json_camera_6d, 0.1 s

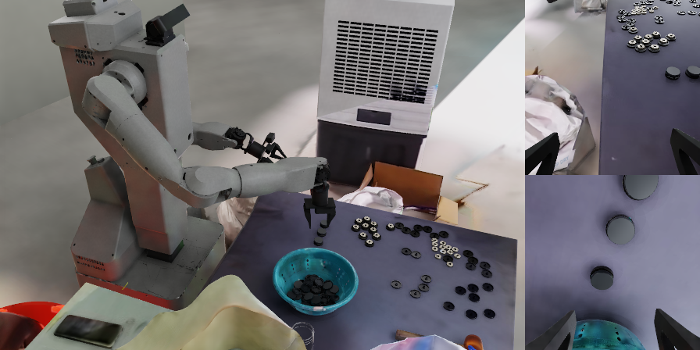R 200 175 1853, 2 90 45, 100 -3 2, 60. L 77 -44 2126, 87 50 -5, -36 54 -76, 89. Camera 1307, 0 -83 -56
{"right": {"position": [0.200, 0.175, 1.853], "rotation": [-0.026, -0.445, 0.895, 0.999, -0.027, 0.016], "gripper": 0.060}, "left": {"position": [0.077, -0.044, 2.126], "rotation": [0.350, -0.678, -0.646, -0.356, 0.542, -0.762], "gripper": 0.089}}

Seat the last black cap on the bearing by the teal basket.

{"right": {"position": [0.207, 0.141, 1.867], "rotation": [-0.038, -0.547, 0.836, 0.999, -0.028, 0.027], "gripper": 0.061}, "left": {"position": [0.077, -0.044, 2.126], "rotation": [0.350, -0.678, -0.646, -0.356, 0.542, -0.762], "gripper": 0.089}}
